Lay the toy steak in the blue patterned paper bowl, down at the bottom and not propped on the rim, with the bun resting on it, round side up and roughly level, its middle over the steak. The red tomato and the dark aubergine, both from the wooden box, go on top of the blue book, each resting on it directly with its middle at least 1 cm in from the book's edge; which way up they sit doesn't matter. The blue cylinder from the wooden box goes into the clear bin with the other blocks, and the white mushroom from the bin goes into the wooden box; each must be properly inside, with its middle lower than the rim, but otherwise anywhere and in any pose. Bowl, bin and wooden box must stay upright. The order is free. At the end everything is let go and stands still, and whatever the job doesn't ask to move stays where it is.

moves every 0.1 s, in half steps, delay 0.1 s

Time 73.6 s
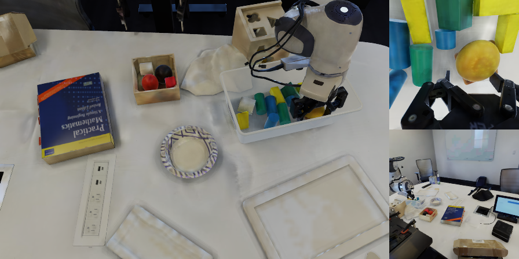C563 R586686354515598486597488520076e515553432

R476514505
R476514503
R474514504
R473514502
R471514501
R470514499
R468514499
R468514497
R465514496
R465514496
R463514495
R463514495
R463514495
R463516497
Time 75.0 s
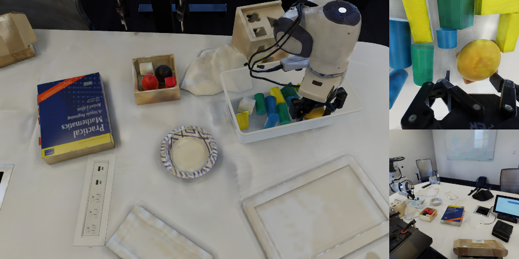C563 R586686353515598485597488519076e514553432

R466516498
R466516500
R468516499
R468516499
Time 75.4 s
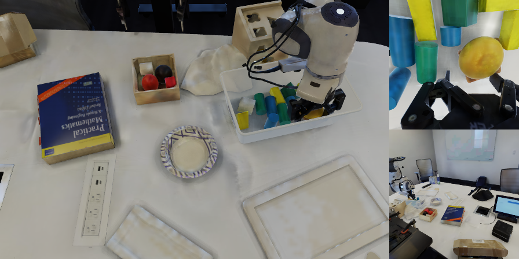C563 R584686352515598485597488519076e514553432

R468516499
R466516498
R466516498
R466514498
R463516497
R463516497
R463516495
R463516497504496501500
R466516498504496501500
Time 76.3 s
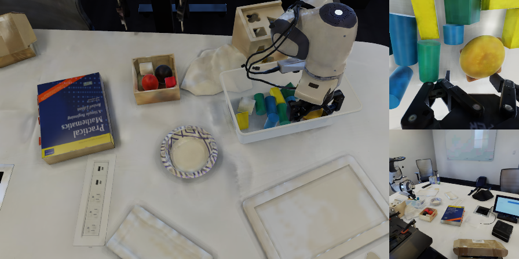C563 R583686351515598485598488518076e513553431

R469516501504496501500
R472516505504496501500
R475516506504496501500
R477516507504496501500
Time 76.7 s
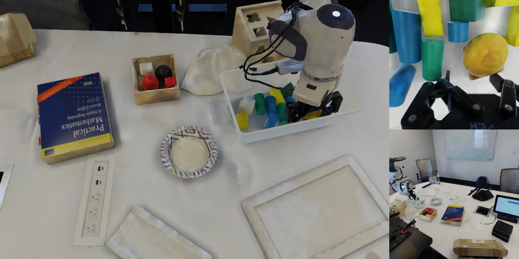C563 R582686350515598484598488518076e513553431

R477516507504496501500
R477516507504496501500
R477516507504496501500
R477516507504496501500
R477514507504496501500
R477514507504496501500
R477516507504496501500
R477514507504496501500
R477516507504496501500
R475516506504496501500
R474514504504496501500
R471514503504496501500
R471516503504496501500
R469516501504496501500
R469516501504496501500
R468514499504496501500
R466516500504496501500
R466516500504496501500
R469516501506496500500
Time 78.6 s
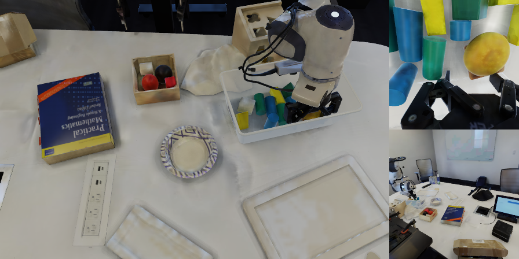C563 R581686350515598484598488518076e512553431

R471516503506496500500
R472516505506496500500
R475516506506496500500
R477516507506496500500
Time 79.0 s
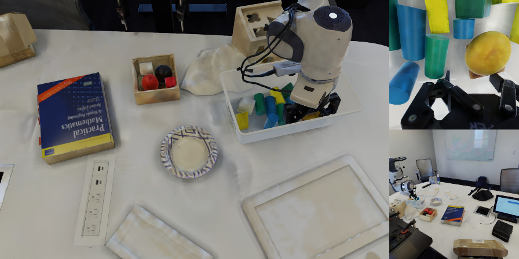C563 R581686349515598484597488519076e512553430

R477516507506496500500
R477516507506496500500
R477516507506498500500
R477514507504498501500
R477514507504498501500
R477514507504498501500
R477514507504498501500
R477514507504498501500
R480504508504498501500
R485492511504498501500
R487472512504498501500
R490454514506498500500
R495444516505494503500
R499436517505490503500
R505442522505484503500
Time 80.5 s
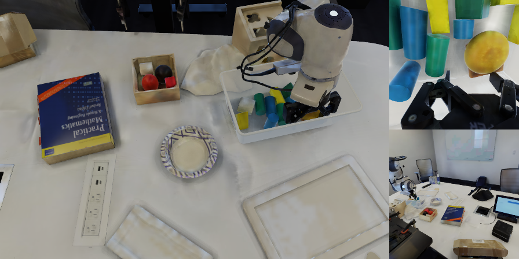C563 R580685349515598484597488519076e512552430

R508454527503480503500
R510466532504478505500
R512476532504476505500
R514478531503476503500
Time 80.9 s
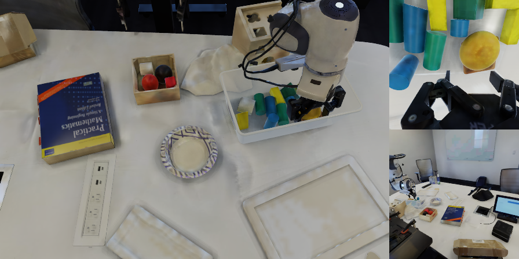C563 R582681351516597484596489525076e512548431

R515480529503474503500
R513486523503476503500
R512492519503478503500
R510498513503484503500
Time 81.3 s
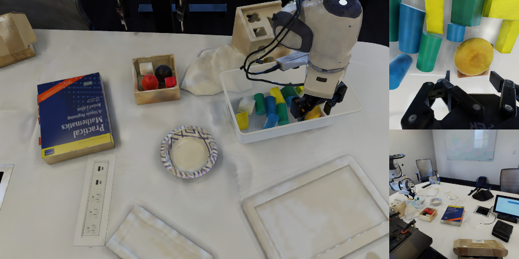C563 R585682354516598485593490534076e513548431

R507504510504488501500
R506502506504492501500
R506496500504492501500
R508490498502494499500
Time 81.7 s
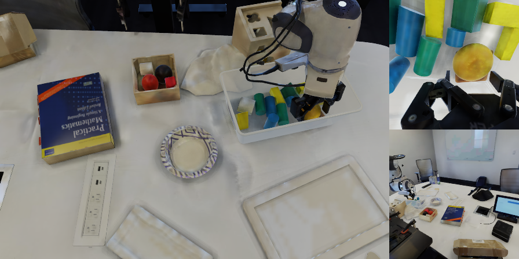C563 R585684355516598486592491537076e513549431

R507486496502494499500
R507484496502494499500
R507484496502494499500
R507484496502494499500
R508484498502494499500
R508484498502494499500
R506486498
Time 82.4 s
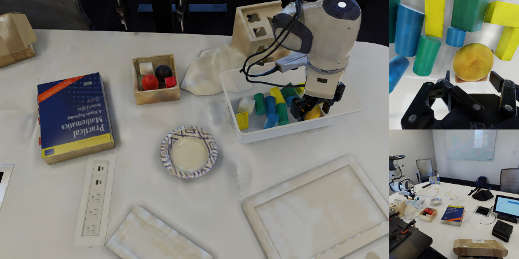C563 R585684355516598486592491538076e513549431

R504488499
R502490499
R502490499
R502490499
R502490499
R502490499
R502490499
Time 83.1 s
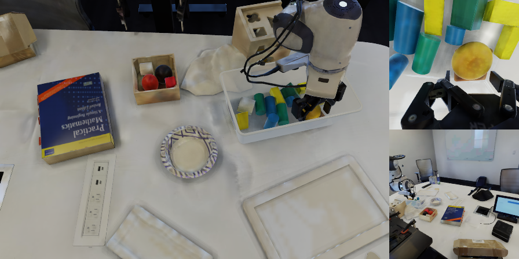C563 R586683355516598486592490539076e513549431

R500492500
R498494501
R499496503
R499496503
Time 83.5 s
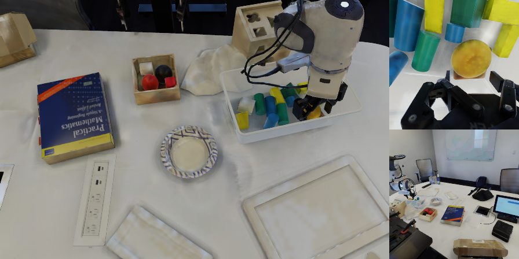C563 R586682355516598487591490540076e512549431

R499496504
R499496503
R497498503
R497498503
R497498503
R497498503
R499498503
R499502503
R501506502
R503512503
R505516503
R506520500
R508522500
R510522497
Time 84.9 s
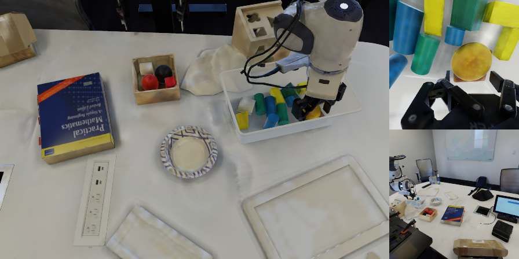C563 R586684355516598488591490540076e512550431

R511522496
R510516497
R510512497
R508508498
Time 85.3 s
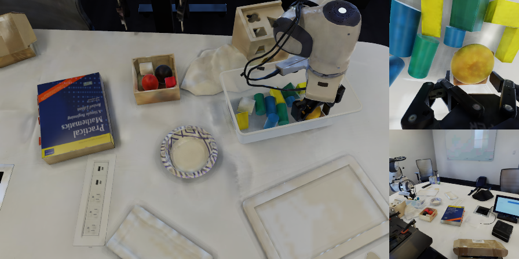C563 R586686355516598488591490540076e513553431

R508506498
R508504498
R508504498
R506506500
R506506500
R506506500
R506506500
R506506500
R506506500
R506504500
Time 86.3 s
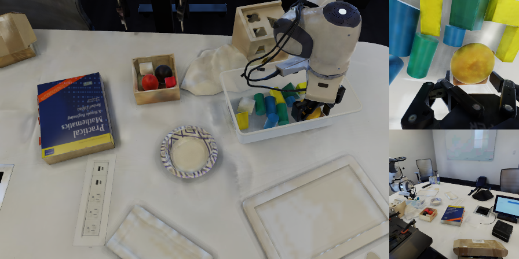C563 R587686355516598488591490540076e513553431

R504504499
hold
hold
hold
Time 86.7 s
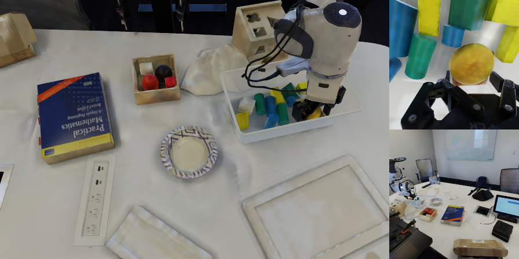C563 R587687355517598488591490540076e513554431

hold
R501500497501500502460
R502500499501500502460
R500500500500500500460
R498502501500500500460
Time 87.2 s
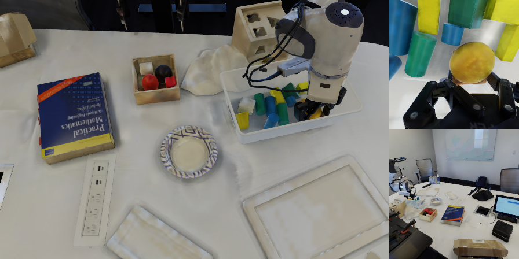C563 R588687355516598488591490540067e513554431

R496502501500500500460
R496502501500500500460
R496502499
R496502499
R496502499
R496502499
R496502499
R496502499
R496502499
R496502499
R496502501
R496502501
hold
R492492509
R486484517
R482466524
R478448530
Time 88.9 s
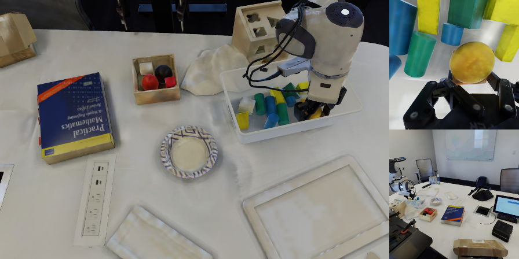C563 R587687355516598488591490540067e513553431

R474422531
R470400530
R443384518499506498490
R413376510500508500490
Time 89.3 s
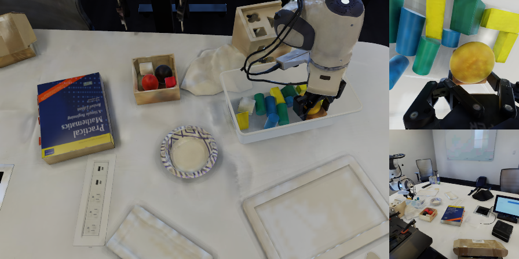C563 R585680357516598488591491541067e512545431

R377374494500518500490
R350374484500526500490
R333378483500532500490
R326382487500536500490
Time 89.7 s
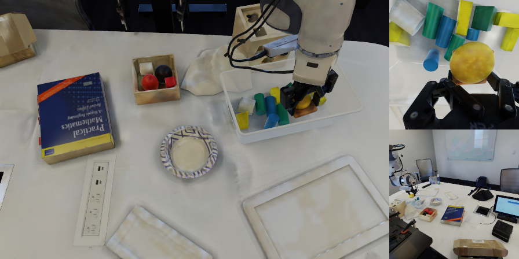C563 R570666352513598486593492535067e504530431

R325396490501538497490
R327408489501538497490
R326432481499538496490
R326452473499536496490
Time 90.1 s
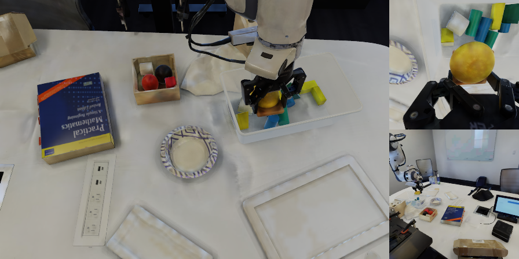C563 R543654344509598484598494519067e493517432

R331482463499536496490
R337506454499534496490
R358532448497532497490
R379552441497528497490
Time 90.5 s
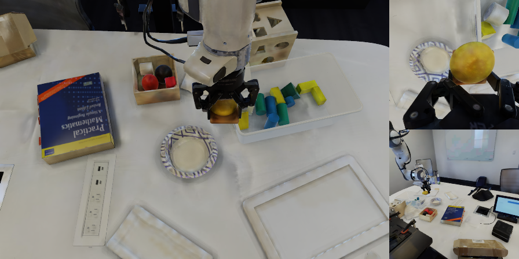C563 R515653337505599484600495501067e484514430

R414570439497520497490
R442582434496512495490
R468580439494506494490
R484574442494504494490
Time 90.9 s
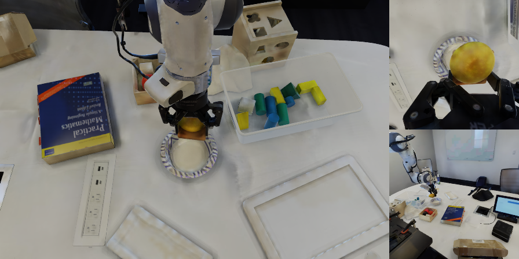C563 R498662331502599484600497492067e478521425

R497556451494502494490
R506538458494502494490
R513516467494502494490
R513502475494502494490
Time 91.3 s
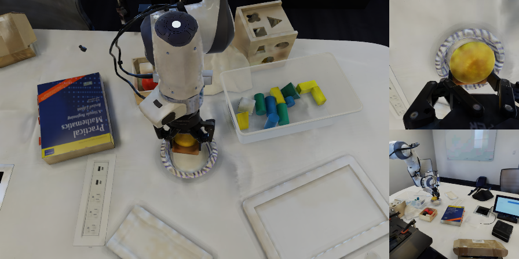C563 R495672326502599484600496491067e477531421

R513494481496502495490
R512490486496502495490
R513490488496502495490
R512492492496502495490
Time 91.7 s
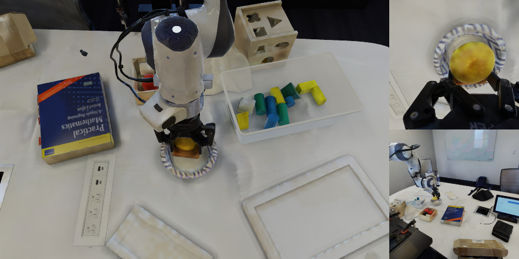C563 R495673325502599483600496491067e477533421

R512492492496502495490
R512494492496502495490
R512492492496502495490
R512492492496502495490
R512492492496502495490
R512492492496502495490
R512492492496502495490
R511494495
R510494497
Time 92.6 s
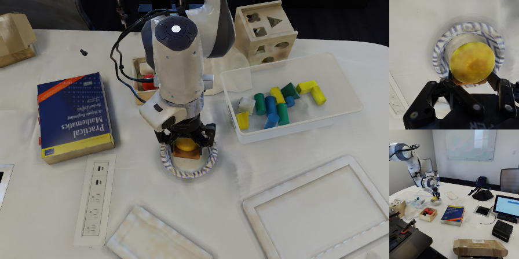C563 R496673324503598482599495491067e477533421

R506496498
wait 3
R502510499
R502524499
R502542499
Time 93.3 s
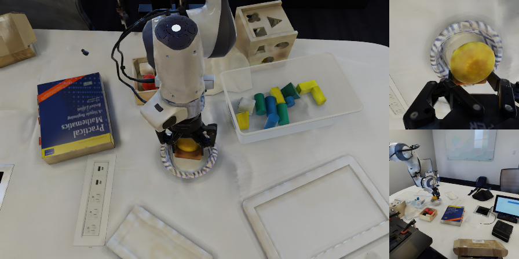C563 R497672324504598482599494490067e478533421

R501552497
R501548496
R500544494
R501536491
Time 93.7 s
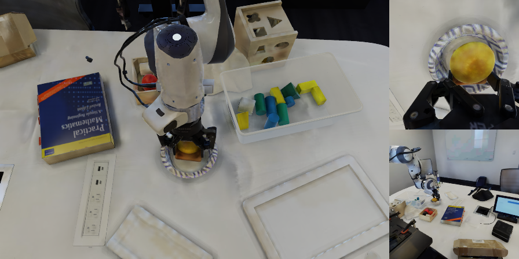C563 R497678324504598482599494490067e478537420

R500530492
R500522492
R500520494
R499520496
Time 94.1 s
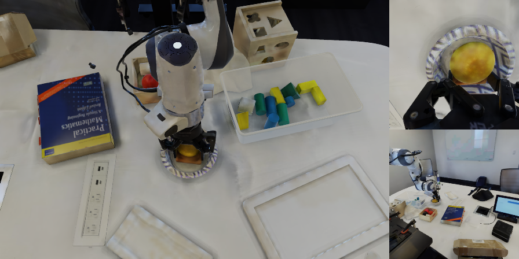C563 R497682324504598482599494490067e478541419

R499518496
R499518498
R499520498
R499514496
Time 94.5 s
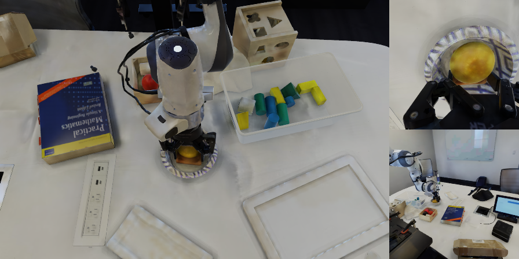C563 R497685324504598482599494490067e478543419

R499510496
R499506496
R499504496
R499502496
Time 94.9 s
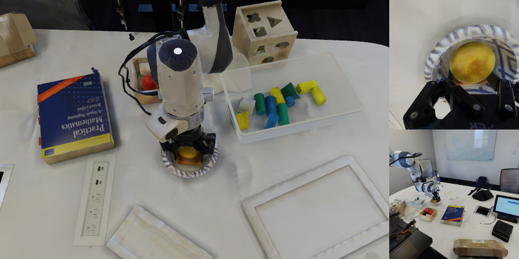C563 R497686324504598482599494490067e478544418

R499502496
R499504498
R499504498
R499504498
R499504498
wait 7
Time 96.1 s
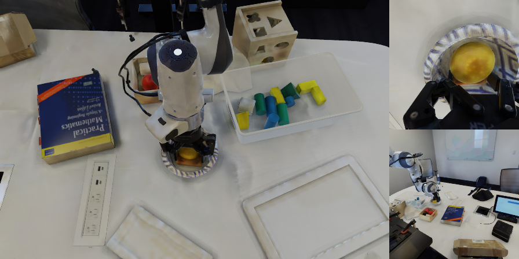C563 R497686324504598481599494490067e478545418

hold
R498498501500500500514
R498498501500500500507
R497490511500500500507
R496482522
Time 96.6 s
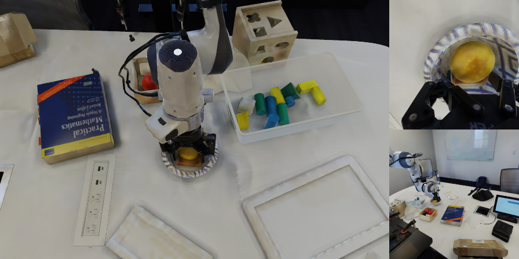C563 R497686324505598481599494490073e478545418

R494466529
R494450535
R488426542
R481406546
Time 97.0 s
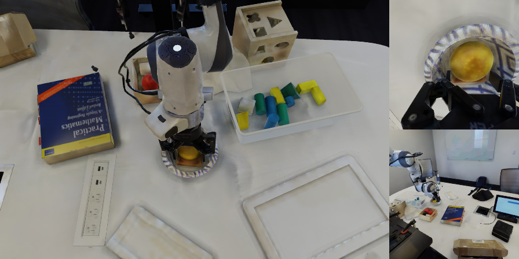C563 R497684324505598480599493491074e478542419

R464398574509508503500
R448396602514516506500
R433406647521524508500
R425414683524532509500
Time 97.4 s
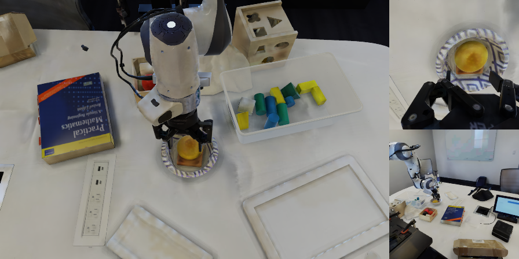C563 R493673328504598481599494488074e477530422

R424426708528536510500
R424430721528536510500
R427442716526536509500
R428452707525534507500
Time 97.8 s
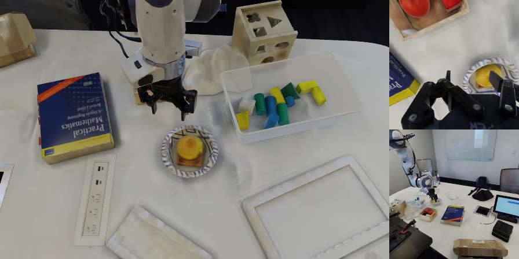C563 R483666350497599490596500473074e478515429

R433474680520528504500
R438494658518524503500
R450510620511518501500
R460522594506512500500
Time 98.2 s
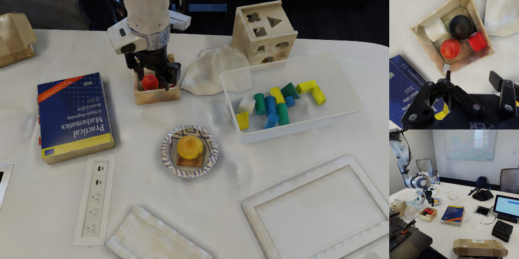C563 R472665372494600501593506463074e477506435

R472522565502508499500
R479518548502506499500
R489512533
R494506523
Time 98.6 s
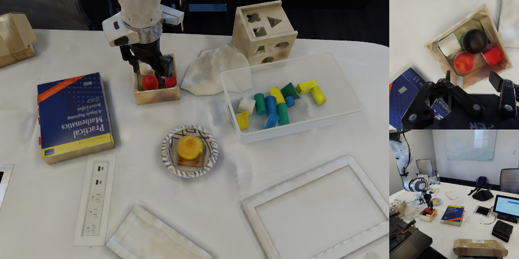C563 R468669380493600502591507460074e475506434

R498500520
R499498517
R499496517
R499496517
R499496517
R499496517
R499496517
R498496515
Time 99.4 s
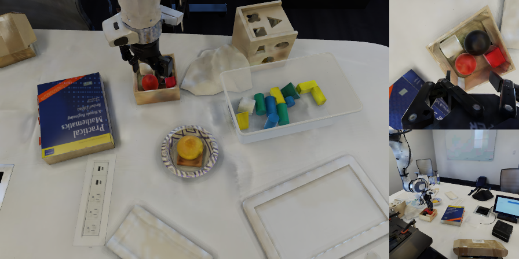C563 R467669381493600502591507460074e475506434

R500496513
R502494508
R506492505
R508492504
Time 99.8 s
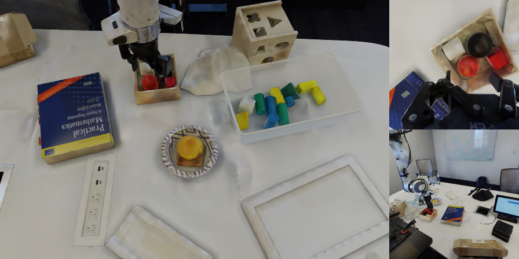C563 R467670383493600503591507459074e475506434

R507492502
R505492503
R505492503
R505492503
R505492503
R505492503
R505492503
R505494503
R503494503
R501496504
hold
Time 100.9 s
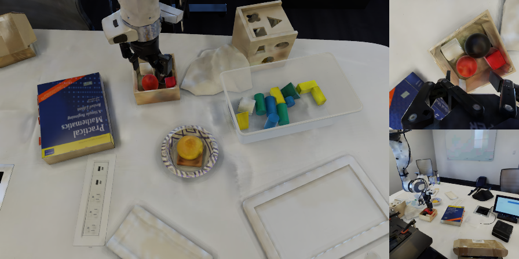C563 R468669383494600503591507458074e474505434

hold
hold
hold
R498502501500500500479
R498500501500500500479
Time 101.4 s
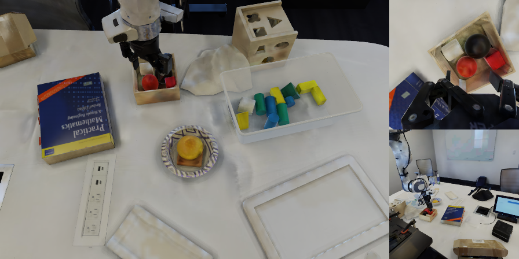C563 R468669383494600503591507458074e474505435

R499510498500500500482
R499520498500500500491
R499532496
R499544496
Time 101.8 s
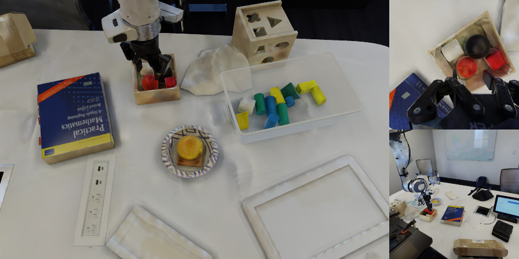C563 R468669383494600503591506458053e474505434

R498554494
R497558490
R496550489
R498546486
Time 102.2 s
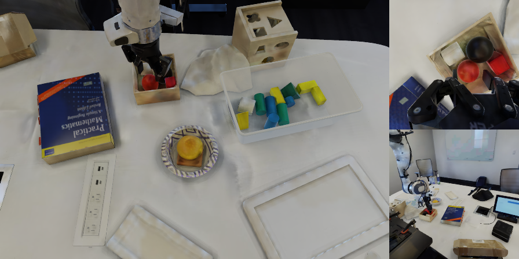C563 R468672384495600503590506458052e474508433

R498542486
R498538486
R496538487
R496540489
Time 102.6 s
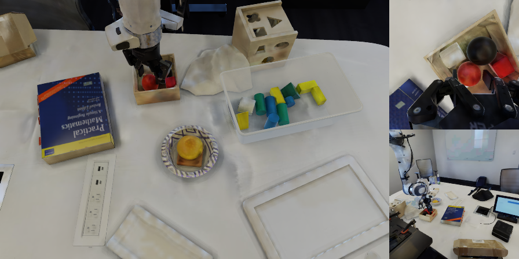C563 R467676385494600503591506458052e474511431

R496540489
R497538490
R497534490
R498528488
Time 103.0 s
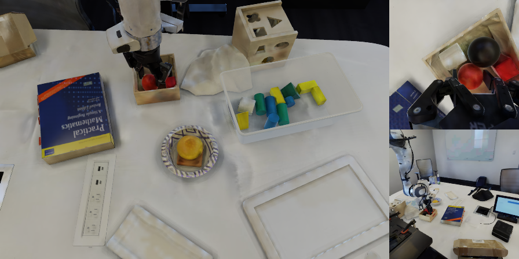C563 R467679385494600503590506458052e474513429

R498524488
R498520488
R498520488
R498520488
R497520490
R497520490
R497520490
R497520490
R499520490
R499518490
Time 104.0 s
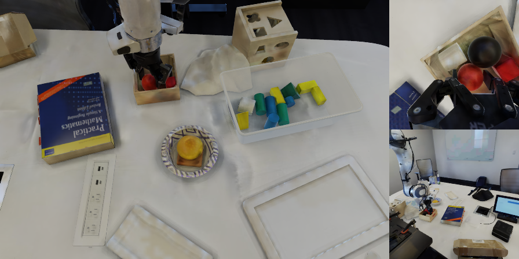C563 R467680384494600503591506458052e474514429

R498514492
R498510494
R499506496
R499504496
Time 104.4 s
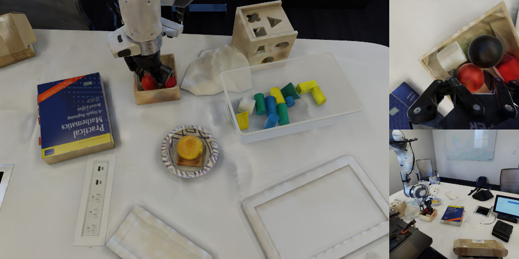C563 R467682384494600503591506458052e474516428

R499504496
R499504496
R499504496
R499504496
R499504498
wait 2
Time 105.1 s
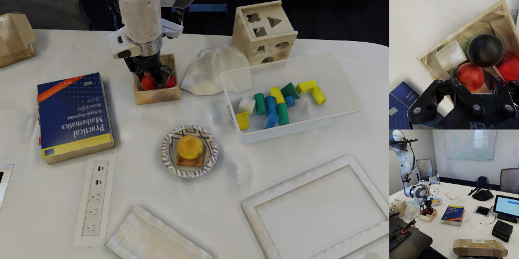C563 R467682383494600503591506458052e474516427

hold
hold
hold
R500498500500500500460
R500498500500500500460
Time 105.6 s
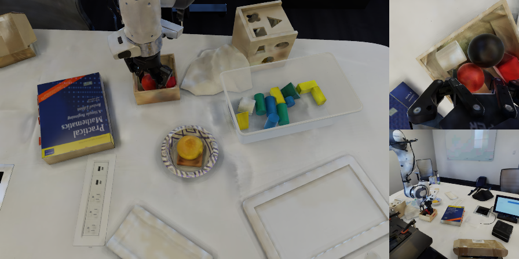C563 R467682383494600503591506458051e474516427

R500498500500500500460
R500498500500500500460
R500486506500500500460
R500474515
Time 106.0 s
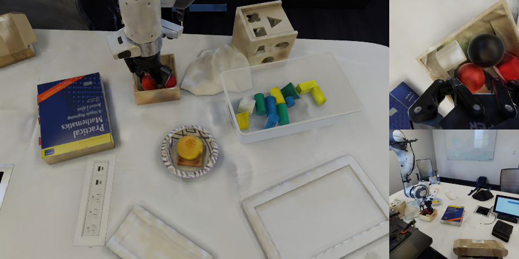C563 R467682383494600503591506458049e474516427

R502454514
R504434513
R506406506
R508384504
R493378498505492503490
